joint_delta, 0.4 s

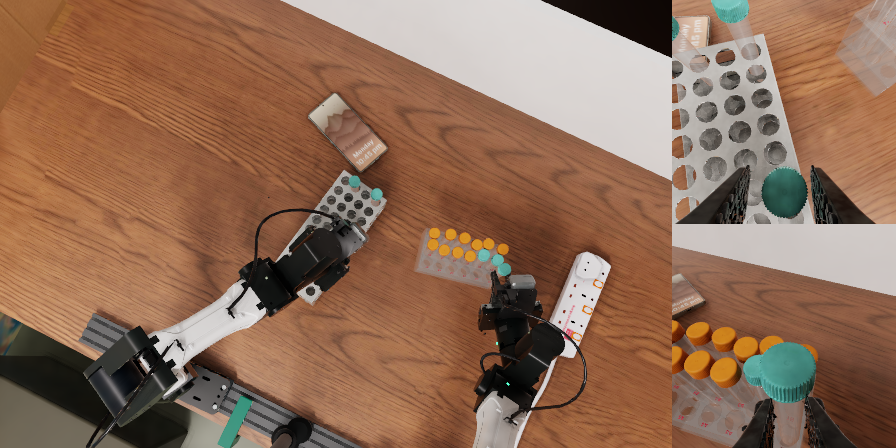R joints -7 92 38 25 -34 -16, 419 -210 143, 80 45 -40, 49 -87 -1, 14. L joints -29 85 50 -14 -1 -2, 348 70 131, 59 -27 -76, -42 -91 -1, 32. Camera 159 -11 1470, 16 8 -98, 44 -90 0

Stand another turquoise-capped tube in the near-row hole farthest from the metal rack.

R503508499509496490495 L500500498502500500499
